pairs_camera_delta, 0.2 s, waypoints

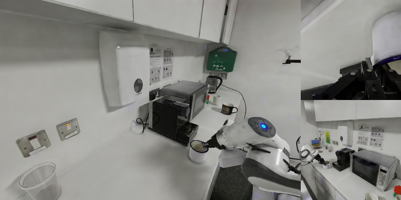R 300 247 668, -13 49 86, -98 7 -19, 11. Camera 546, 0 -93 -36

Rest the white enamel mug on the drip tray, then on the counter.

rotation rx=+0.0 ry=+0.0 rz=-0.3 grip=+29
